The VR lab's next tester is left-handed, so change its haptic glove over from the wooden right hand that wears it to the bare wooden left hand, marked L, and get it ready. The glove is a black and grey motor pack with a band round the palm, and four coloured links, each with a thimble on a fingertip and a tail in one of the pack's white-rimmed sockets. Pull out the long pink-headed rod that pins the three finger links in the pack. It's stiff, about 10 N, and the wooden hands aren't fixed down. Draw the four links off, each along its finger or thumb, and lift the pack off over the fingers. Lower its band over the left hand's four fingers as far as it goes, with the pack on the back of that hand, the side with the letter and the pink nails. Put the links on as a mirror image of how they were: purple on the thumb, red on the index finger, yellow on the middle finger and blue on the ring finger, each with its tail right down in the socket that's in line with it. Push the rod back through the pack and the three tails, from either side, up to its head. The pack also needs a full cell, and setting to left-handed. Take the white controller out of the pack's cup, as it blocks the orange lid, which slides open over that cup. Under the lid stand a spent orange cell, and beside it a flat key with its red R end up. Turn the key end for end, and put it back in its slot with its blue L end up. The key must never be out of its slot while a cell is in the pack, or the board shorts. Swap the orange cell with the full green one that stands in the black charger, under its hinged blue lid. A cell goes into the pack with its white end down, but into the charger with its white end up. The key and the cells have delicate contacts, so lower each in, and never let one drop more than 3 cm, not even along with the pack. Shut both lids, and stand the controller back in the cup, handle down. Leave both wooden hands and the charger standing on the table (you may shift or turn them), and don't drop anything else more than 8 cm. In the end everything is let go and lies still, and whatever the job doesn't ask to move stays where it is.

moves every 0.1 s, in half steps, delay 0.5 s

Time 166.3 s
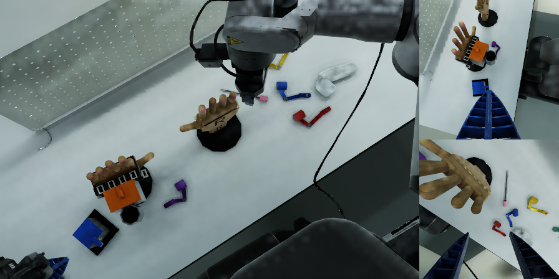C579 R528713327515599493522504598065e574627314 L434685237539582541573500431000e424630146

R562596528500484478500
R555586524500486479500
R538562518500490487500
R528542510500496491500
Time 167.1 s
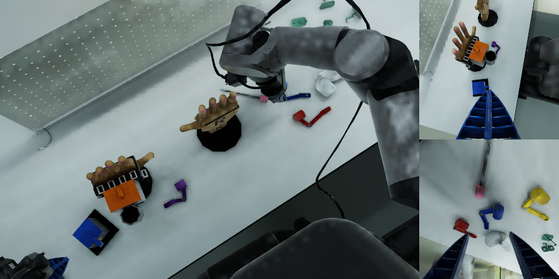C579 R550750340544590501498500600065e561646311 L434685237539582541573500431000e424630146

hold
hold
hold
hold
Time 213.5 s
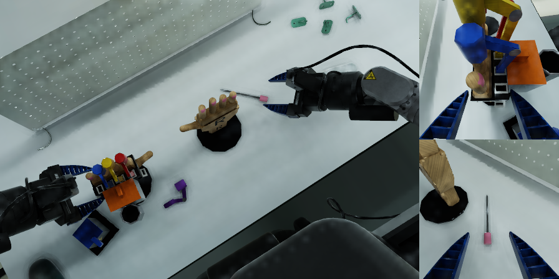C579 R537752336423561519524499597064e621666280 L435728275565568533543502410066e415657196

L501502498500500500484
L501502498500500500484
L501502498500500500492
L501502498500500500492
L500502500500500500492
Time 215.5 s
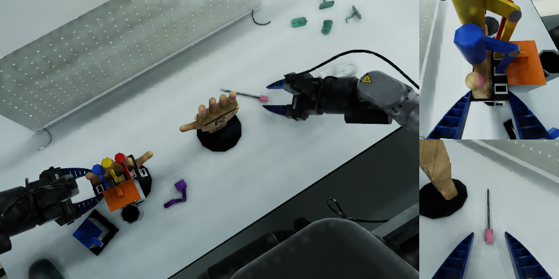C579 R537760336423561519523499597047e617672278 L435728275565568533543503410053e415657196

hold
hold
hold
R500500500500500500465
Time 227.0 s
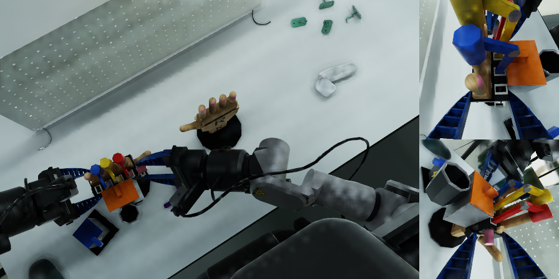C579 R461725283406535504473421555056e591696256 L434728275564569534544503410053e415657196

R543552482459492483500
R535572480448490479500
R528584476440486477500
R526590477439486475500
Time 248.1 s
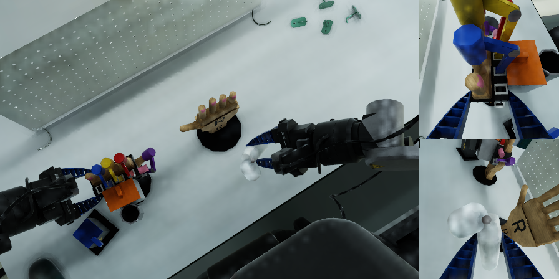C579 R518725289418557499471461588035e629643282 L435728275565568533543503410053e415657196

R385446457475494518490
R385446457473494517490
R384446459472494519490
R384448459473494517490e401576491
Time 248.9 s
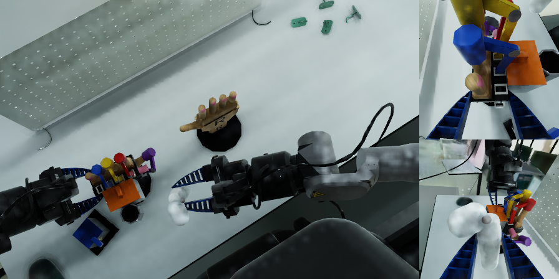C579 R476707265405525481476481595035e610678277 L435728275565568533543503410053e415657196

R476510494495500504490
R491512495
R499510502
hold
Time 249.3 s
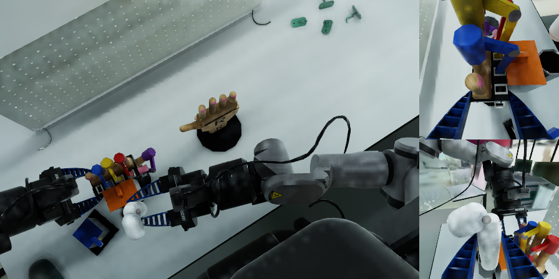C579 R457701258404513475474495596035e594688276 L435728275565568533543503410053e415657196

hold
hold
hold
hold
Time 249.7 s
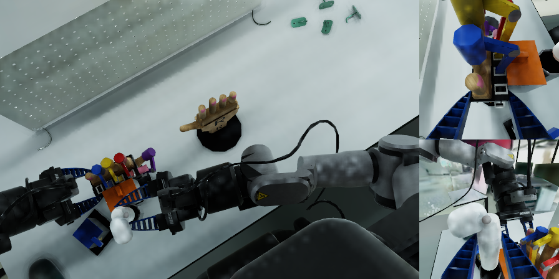C579 R454703257404511474474497596035e589689278 L435728275565568533543503410053e415657196

hold
R500502500
R500504500
R502512501500498500490
R501516503499498502490e493484530
R501526503
R500528500
R498528499
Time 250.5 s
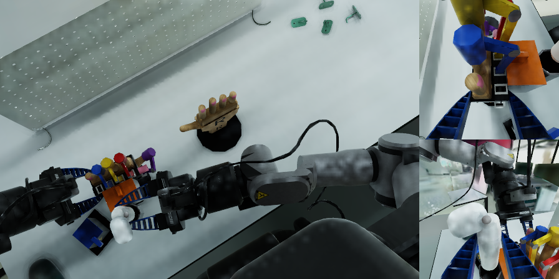C579 R454703257404510475474496597035e589688279 L435728275565568533543503410053e415657196

R499530502
R499536502
R499538502
R499532502
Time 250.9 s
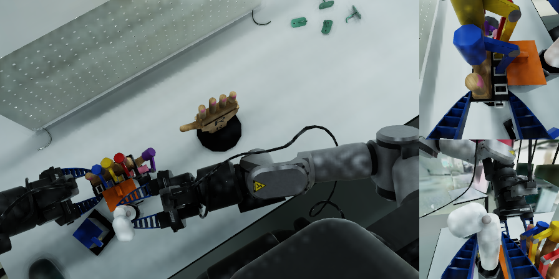C579 R454707257404510473473495596035e588688280 L435728275565568533543503410053e415657196

R499528502
R500516500
R499510497
R499502497
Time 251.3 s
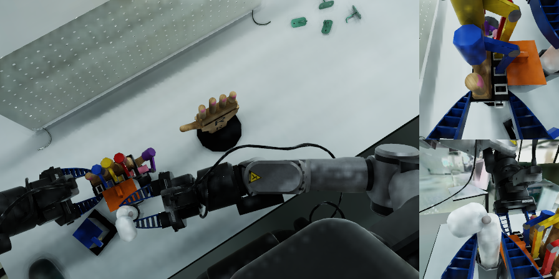C579 R454714258404510473473495596035e588692272 L435728275565568533543503410053e415657196

hold
hold
hold
R500500500497498501517 L500500500500500500514
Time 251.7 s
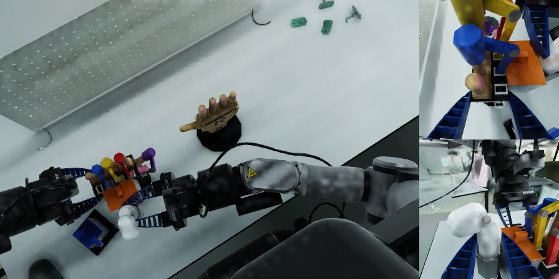C579 R454718258404510474473496596035e587694268 L435728275565568533543503410053e415657196

R500500500497498501517 L500500500500500500513
R499502502500500500512 L500500500500500500509
hold
hold
hold
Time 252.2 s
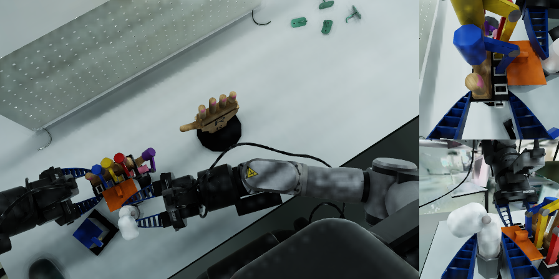C579 R454718257404509473472497596039e587694267 L435728275565568533543503410056e415657196

hold
R503500499 L498498499
R504500500 L496496498
R520500504 L486484493
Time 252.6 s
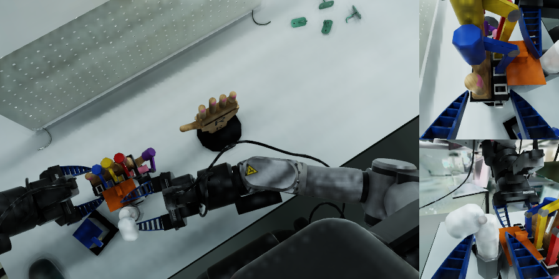C579 R454718258404509473473497596051e587694267 L435728275565568533543503410065e415657196

R536498510 L476474490
R554486522 L459458483
R566474528 L447444477
R569460532 L442438474
R565450532 L445440476
R547456527 L457454482
R533468519 L470468489
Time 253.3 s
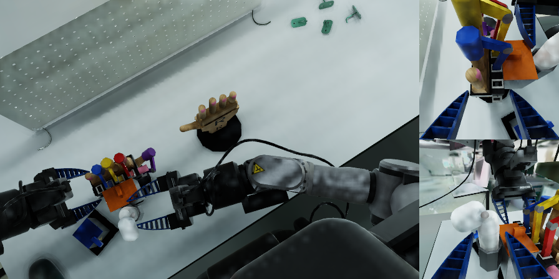C579 R460716259404509473472497596051e593692267 L432723272566568532543502410065e414654194

R516484508 L484484496
R505496503 L491492500e497486501
L496496503e497488501
L496498500
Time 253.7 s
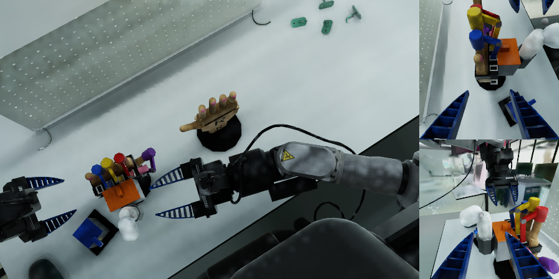C579 R472708266404509473473497596051e603687270 L421712267565568533543502410065e412649192

hold
hold
hold
hold
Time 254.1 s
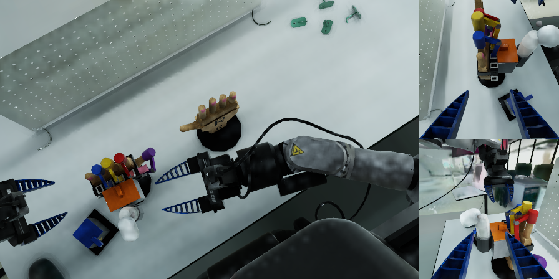C579 R474706267404509473473496596051e606685271 L420711266565568533543502410065e411647192

hold
hold
hold
hold
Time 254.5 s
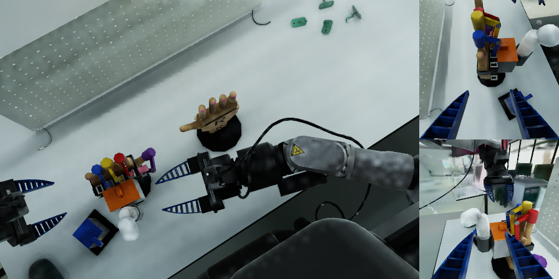C579 R474706267404509473472497596051e606685271 L420710266565568533543502410065e411646192

hold
hold
hold
hold
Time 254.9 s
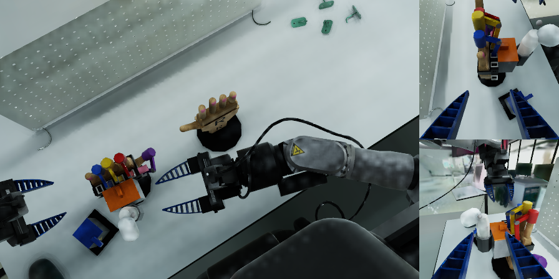C579 R474706267404509473472497596051e606685271 L419710266565568533543503410065e411646192

hold
hold
hold
hold
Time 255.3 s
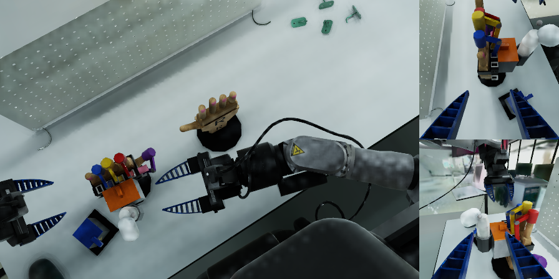C579 R474706267404509473472497596051e606685271 L419710266565568533543503410065e411646192

done
